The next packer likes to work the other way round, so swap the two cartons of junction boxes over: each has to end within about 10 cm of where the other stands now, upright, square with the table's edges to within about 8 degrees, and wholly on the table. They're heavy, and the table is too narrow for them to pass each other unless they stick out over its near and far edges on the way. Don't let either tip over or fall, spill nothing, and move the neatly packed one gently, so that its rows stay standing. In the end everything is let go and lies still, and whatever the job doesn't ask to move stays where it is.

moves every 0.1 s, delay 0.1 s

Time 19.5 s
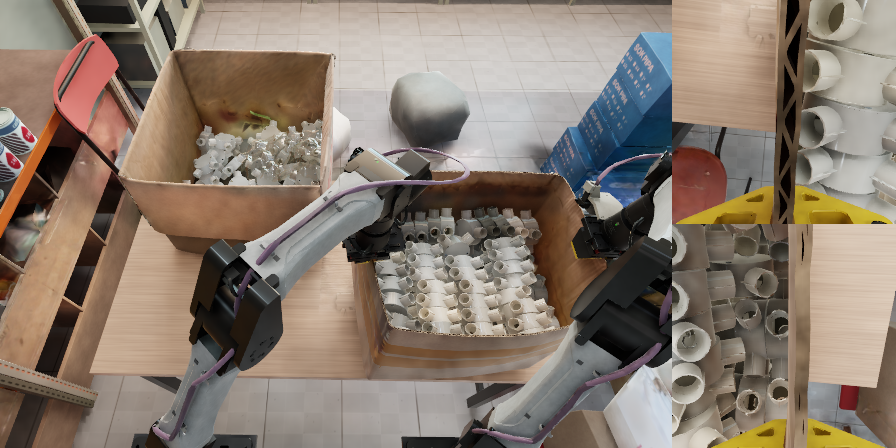C558 R622673341488599508599511506005 L520669336500600506599500514004

R507491510507502497496 L508502513505501498497
R506493509506502498496 L507502510504501498497
R506494507505502498496 L507503508503501498497
R505494506505502498496 L506503506
R505495505504501498496 L506503505
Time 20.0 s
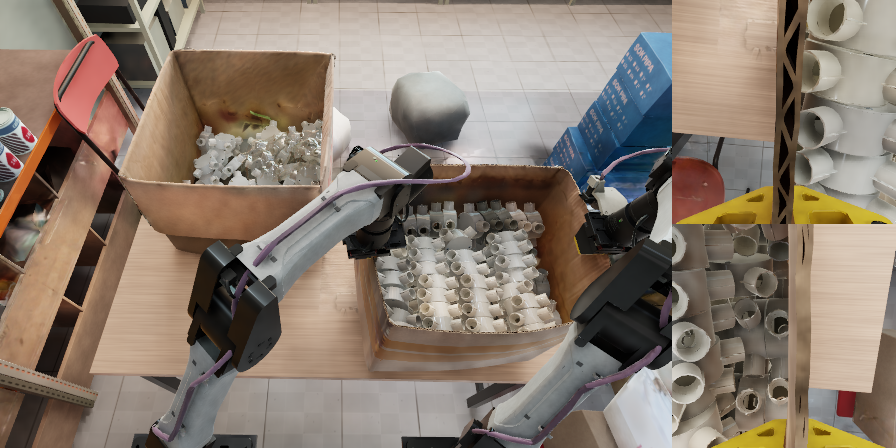C558 R623671343489599511599510505005 L521668338500599510599498513004

R504497504503501499496 L505503503
R503499504 L503503501
R501501504 L502504500
R501501504 L502504500
R501501503 L502504499
R501500501 L502503498
R501498499 L502502496
R501496491501500500496 L502502490
R501493484502501499496 L502501484498500500497
R501495474 L501503475
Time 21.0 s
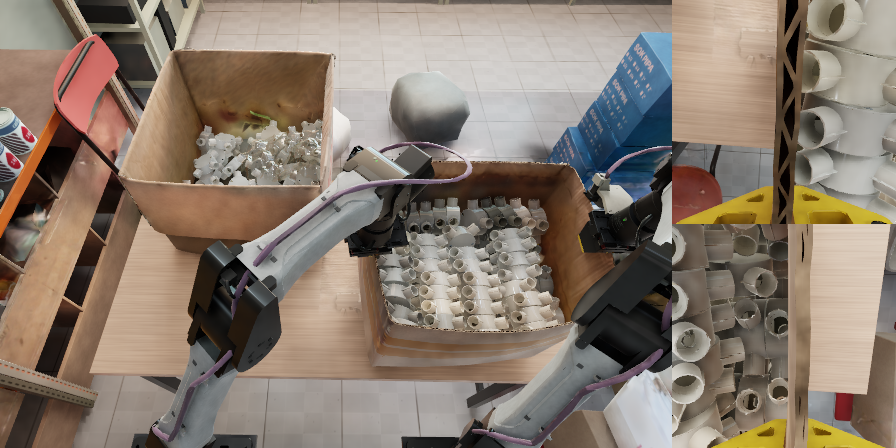C558 R624670342491599514600508504005 L522668339502599513599497512004

R499497466501501500496 L499503466496500501497
R491500461500500501496 L492503457495500502497
R484503458 L485502453494499503497
R473505460499499503496 L473504452494498503497
R465506464499498503496 L465504454494498503497
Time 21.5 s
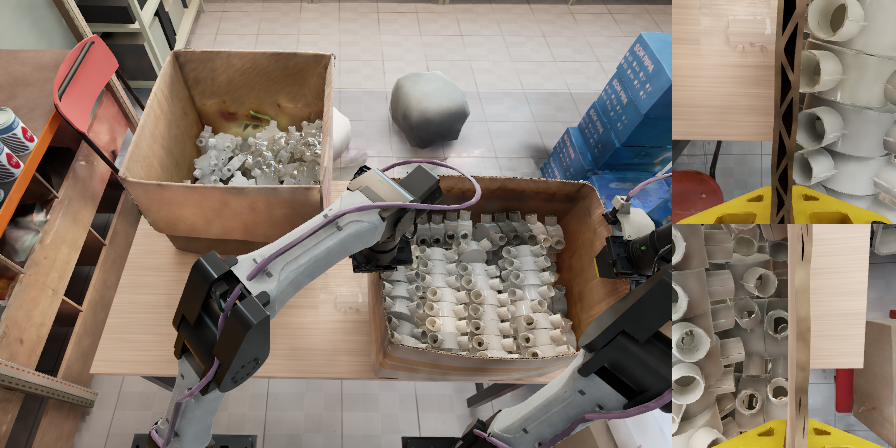C558 R625669328494599516600506498005 L523669331504599514600495506004

R453506474500498503496 L453505462494497503497
R446506482501498503496 L445505470494497503497
R436506494502498502496 L435507477494497502497
R429507504502498502496 L427509485494497502497
R425509512503498502496 L423509490495497501497
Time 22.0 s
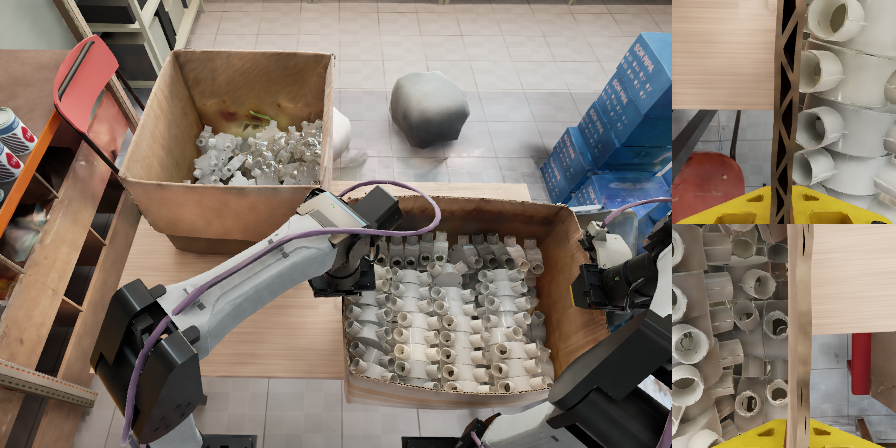C558 R608667316495599515600505496004 L506668320504599511600495505004

R426510514503498502496 L424510491495498501497
R428511515503499502496 L427511491494498500497
R431511516503500501496 L430513491493499499497
R431511518504500500496 L431515491493499497497
R431512521505501499496 L432516490493499496497
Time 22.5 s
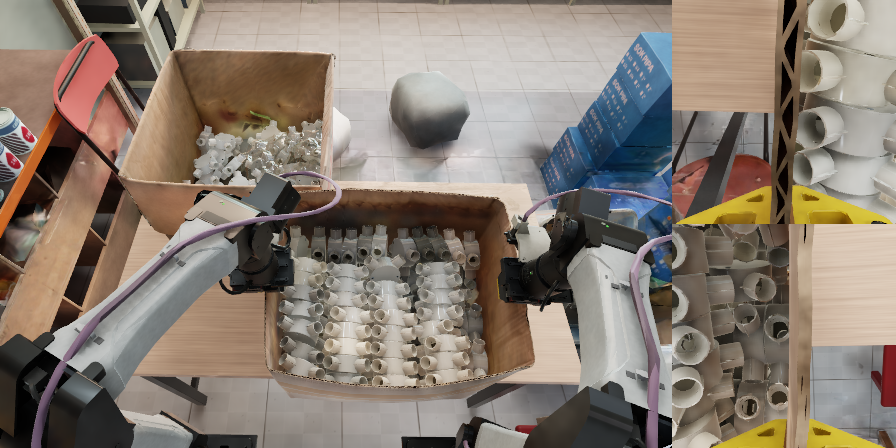C558 R576666318494598518600506498004 L474665321503599513600496506004

R429512524506501499496 L433517490493499495497
R429511527508502499496 L435517492493499493497
R428509529510502499496 L437517494495500492497
R428508532511503499496 L438518495496500491497
R427508535512503499496 L439519497497499490497
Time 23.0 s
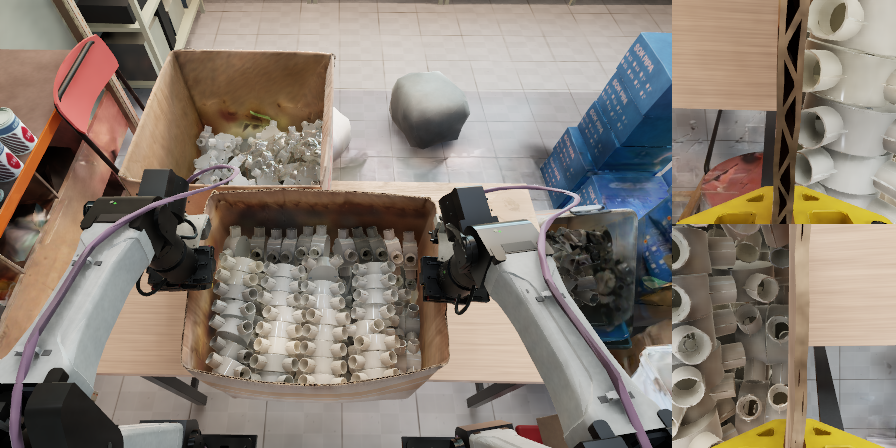C558 R545666318493598518600508498005 L443666321504599512600496506004

R425508539513503499496 L439520499497499490497
R423505541514503500496 L439521503498499489497
R421500542516503500496 L440518508501499489497
R423497545518503501496 L442515509503499489497
R423496547520503502496 L443514510505499489497
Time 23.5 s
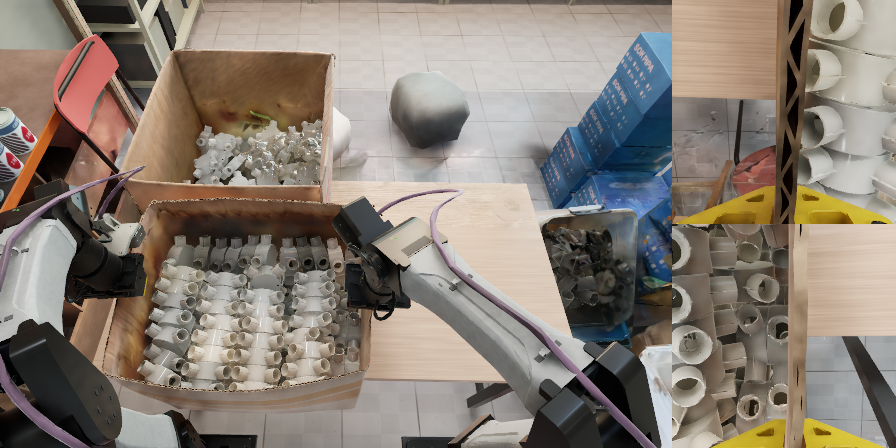C558 R516670316492599514600508499005 L414669319504600508600495507004

R431498546520504502496 L452515511506499489497
R438500544520504502496 L459518509506499489497
R452502542519504502496 L473522507505499488497
R462503541519504502496 L484524507504499488497
R473504541519504502496 L495525508504499488497
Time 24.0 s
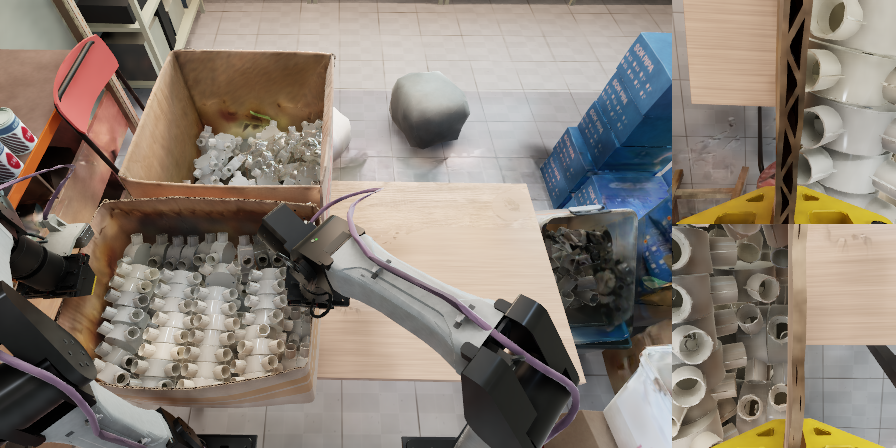C558 R495672317492598516600509499005 L393671319504599510600495507004

R479505542519504502496 L502525508505499488497
R482505544520503502496 L505524508505498489497
R483507544520503503496 L506525507506498489497
R484510543520502502496 L507528506506498489497
R484514542519502502496 L508531505505498489497
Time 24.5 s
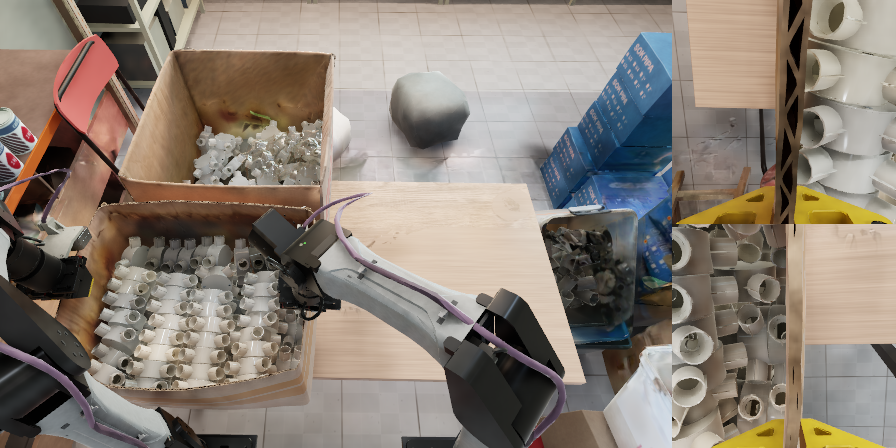C558 R492675317492598516600508498005 L390674320505599510600495507004

R488516538517503501495 L510534501502498488497
R490518535515503500495 L511534498500498487497
R492519532513503499495 L513534495499498486497
R494520529512502498495 L514534493497498486497
R497521527511502497540 L516534490496498485540
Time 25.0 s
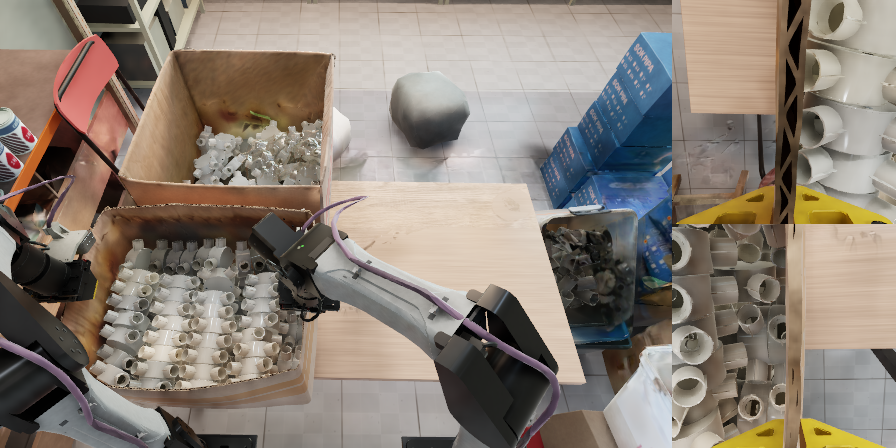C558 R492678317493599516600507498005 L390679320506599510600493507004

R499522525511502496540 L517534488495497485540
R500518524511500494534 L519528488496496484536
R511531512505498485508 L526524486495496483510
R513517510503497482500 L528496486498496482505
R514498508502496481500 L528468486500495482500
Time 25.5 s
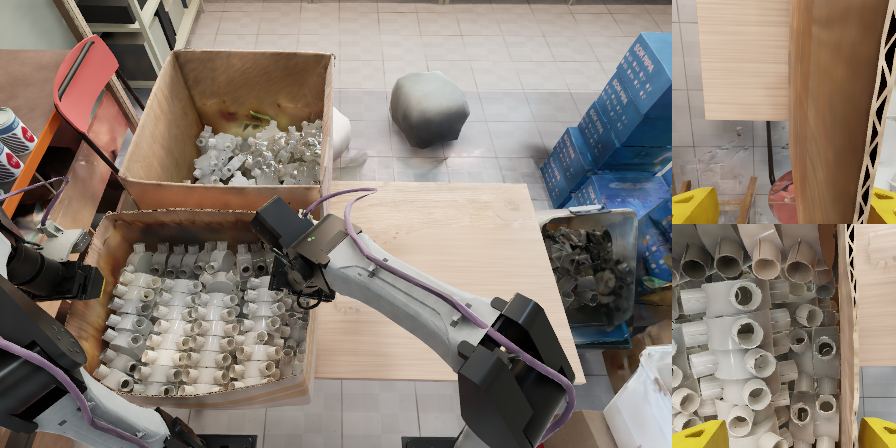C558 R488669322482595524598521493051 L387677321503599513600497505052

R514481509502496481500 L529449488502495481500
R517477508501496479500 L532445489502495479500
R527506512499497472500 L535475500498497477500
R530536520497498468500 L535505512494498474500
R531563542499499464500 L531532537494499475500
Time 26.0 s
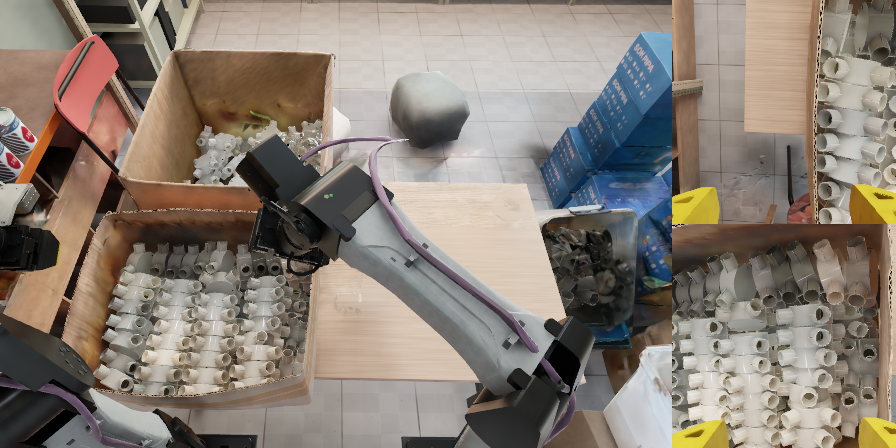C558 R485637326469589534594534495051 L386643323493595529600505506052

R528576564502500463500 L526547559495499476500
R525580583506500463500 L520554579499499479500
R523578592509499463500 L514554589503498482500
R521577598511499465500 L509555597508497485500
R520579600512499466500 L507558600512497487500
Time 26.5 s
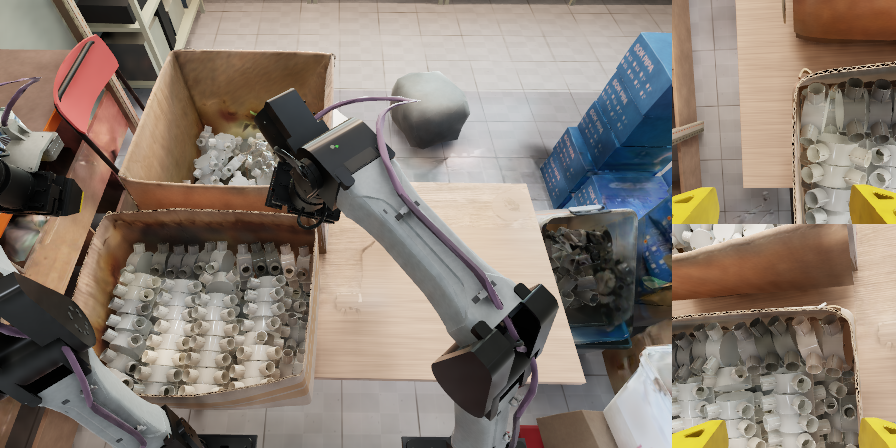C558 R490637348478587543596528492051 L389640349495592539600505499052

R520590597511500466500 L506568598512497487500
R520600593509501466500 L505575595512498488500
R518604578506501467500 L504579581509498487500
R517604566503501468500 L504580567506499487500
R516597546500501470500 L505574545502499486500
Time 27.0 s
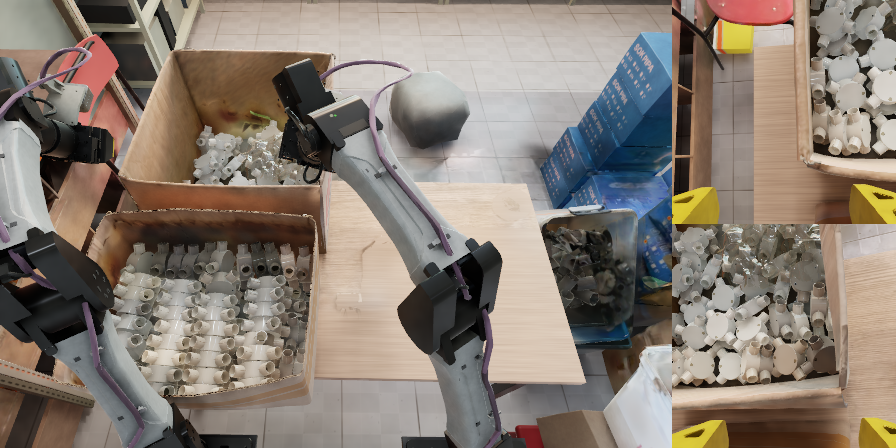C558 R492642378485578560597523494051 L389644383491579561599511500052

R515591533498502472500 L506570530499500486500
R515587522495502472500 L507567517495500485500
R515588518494502472500 L509570511492500484500
R516591515492502472500 L511574507490501483500
R517594513491503472500 L511576506489501483500
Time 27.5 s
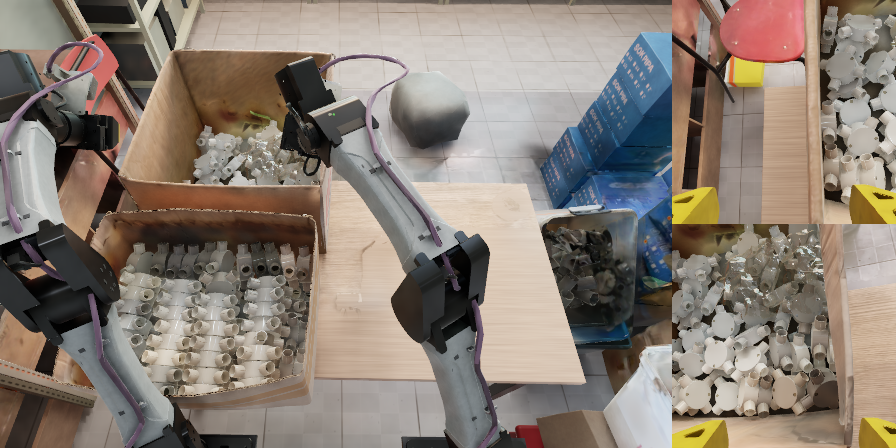C558 R492642385486574566597522496051 L388643391489572569599514501052

R517595513491503472500 L512577505488501482500
R517595513490503472500 L512577504488501482500
R516593511490503473500 L511574503488501484500
R515583508490503476500 L510562500489501487500
R515564505493503481500 L507543499493501491500
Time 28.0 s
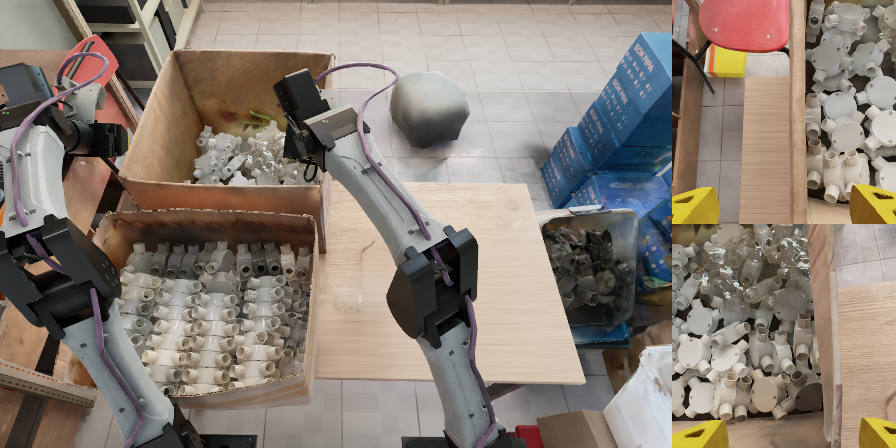C558 R493653387493577563599512496051 L390654392495576565600505501052

R513541505497504486500 L504523499496501495500
R511523505499504490500 L502507500
R507511505501504494500
R504504503501503497500
R502498502
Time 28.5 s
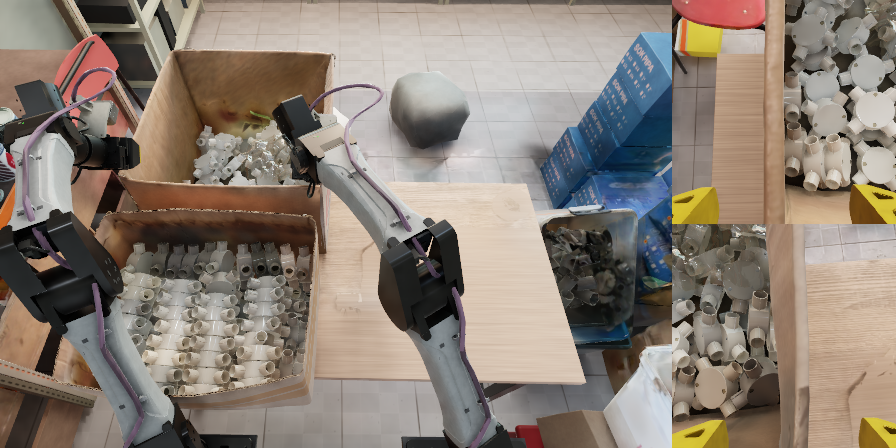C558 R497667388506581559600498494051 L391662392501579561600498500052

R499495501 L498499500
R498496500 L499498500
R499500499 L499498500
R499504497 L499498500
R499504497
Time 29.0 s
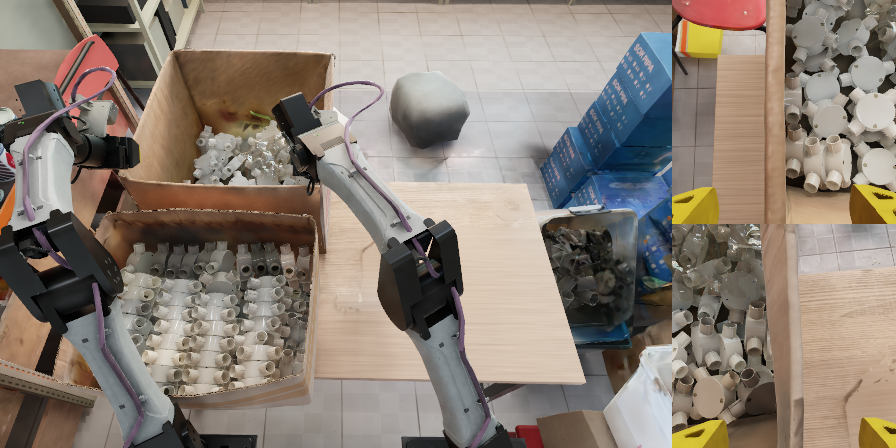C558 R497665389507579561600497493051 L391662392501579561600498500052

R499504497
R499504497 L499502499
R499504498 L499502499
R500503498 L500502499
R500503499 L500501499
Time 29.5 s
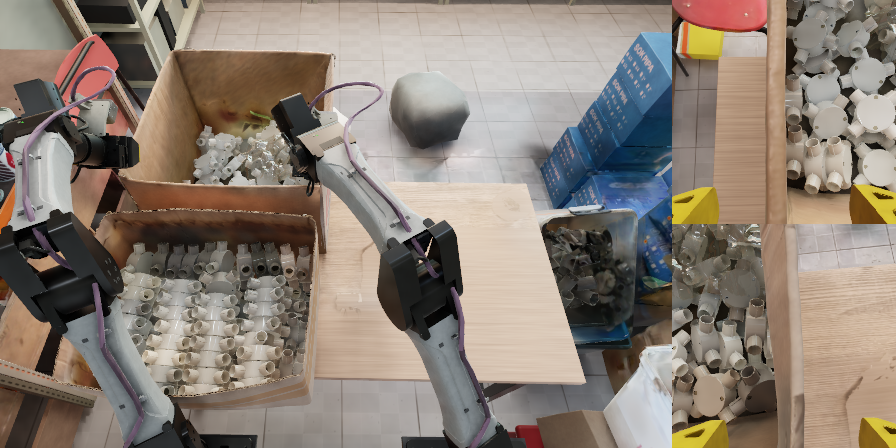C558 R497665388507580560600497492051 L391662393501579561600498500052

R500503499
R500502499
R499511505 L499509505
R499518512 L499517512
R499531518 L500530519
R499536524 L499538522
R498528520503499502500 L500534517
R501520515504499502500 L500525513503500501500
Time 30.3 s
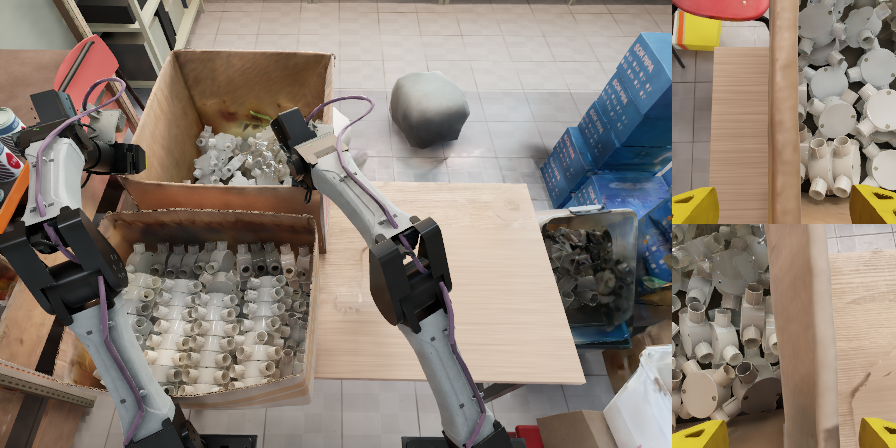C558 R495676391507581558600496493051 L390673396502581558600498500052

R502518508501499501481 L499511508504500502481
R503516504500499500481 L499508505503499501481
R504512500498498498490 L500508500501499501490
R504511498497498498500 L499506497
R505510497497498497485 L499506495498499500485
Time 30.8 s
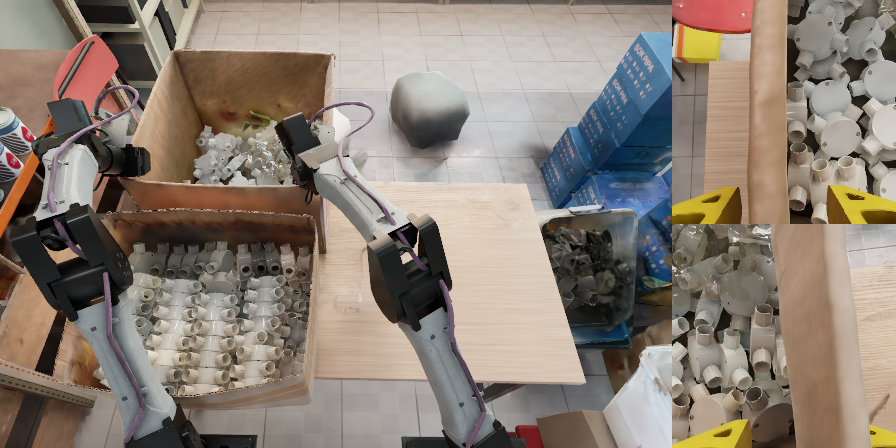C558 R495680395505578562600500492033 L391677401501578563600499499033

R505510496497498497484 L500505492497499499485
R505510496496498497491 L499504492497499499491
R503510497497498498500 L500505491497500499500
R503510497497498498500 L500505491497500499500
R503510497497498498500 L501505491497500499500
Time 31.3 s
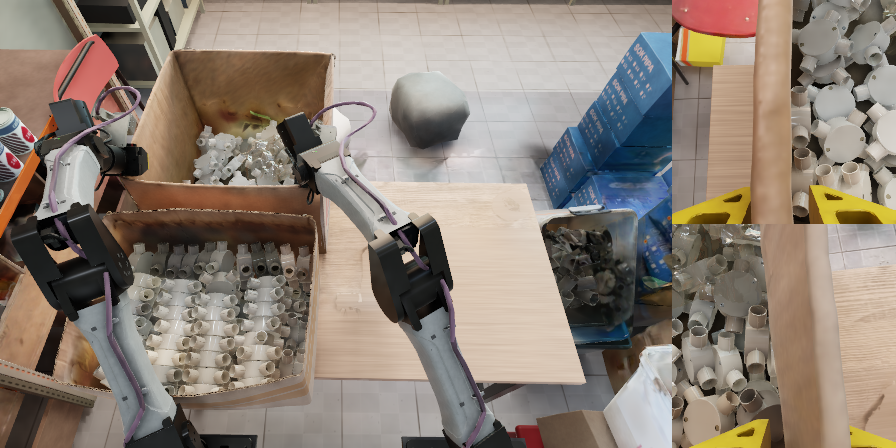C558 R496680395506578562600499491018 L391677401500577563600500500019

R503510497497498498482 L501505491496500498481
R503510497497498498482 L501505491496500498481
R500510497497498499488 L504505492496501497489
R500510496497498499488 L503505492496501497489
R500510496497498499488 L503505492496501497489
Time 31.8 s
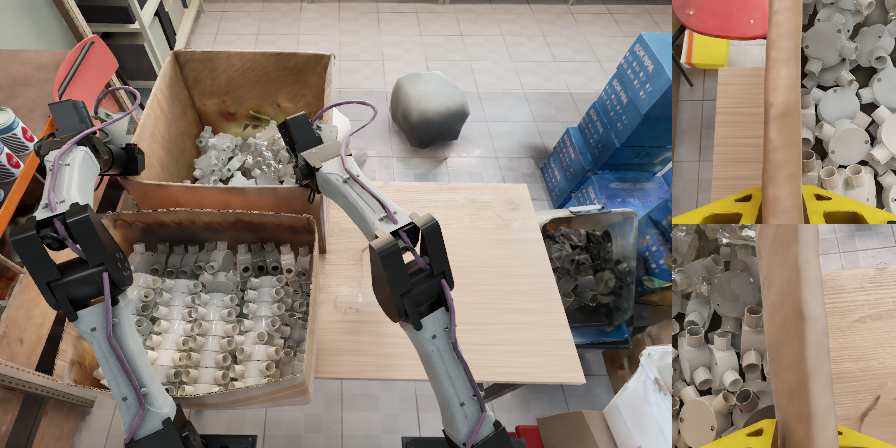C558 R497680395507578562600498491012 L390677401498577564600502501012

R500498498499499499490 L503493493499501497490
R500485499502498499490 L503480494501501498490
R500465503506499499490 L503460498505501498490
R500446507510499498490 L503441502509501497490
R500442508511499498490 L503437503510501498490
R500440510512499499490 L504435505511501498490
R500449513514500499490 L504443510513501499490
R500455514515500499490 L503449512514501499490
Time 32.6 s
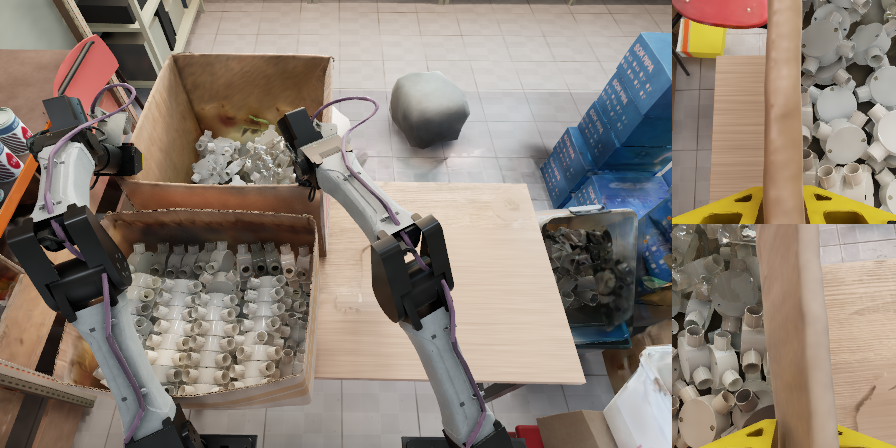C558 R497677393506581559600498493012 L390675399499579561600500501012

R500456515515500499490 L503450513515501499490
R500456515515500499490 L503450513515501499490
R500456515515500499490 L503450513515501499490
R500456515515500499490 L503450513515501499490
R500456515515500499490 L503450513515501499490
R500457515515500499490 L503451513515501499490
R500458515515500499490 L503452513514501499490
R500459514514500499490 L503452513514501500490
R500459514514500499490 L503453513514501500490
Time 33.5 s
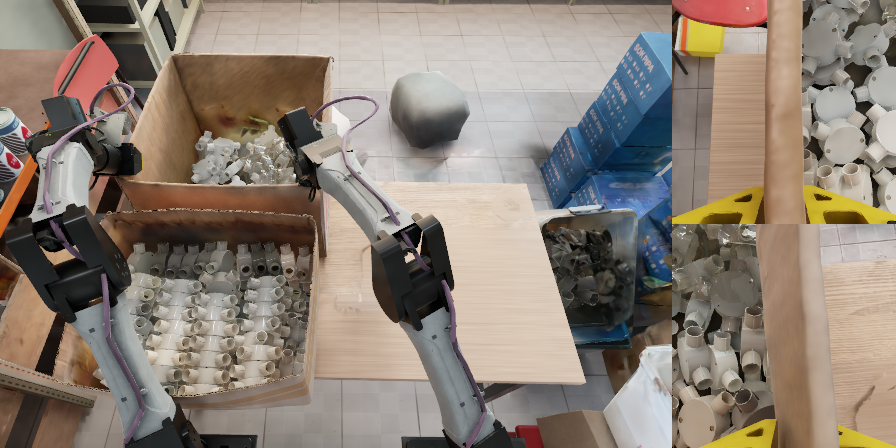C558 R497677393506580559600497493012 L390675398500579561600499501012

R500460514514500499490 L503454513514501500490
R500462515513501499490 L503456514514501500490
R499466515513501499490 L502459515513501500490
R499472515512501499490 L502467516512502500490
R499480514510501499490 L502476516511502500490
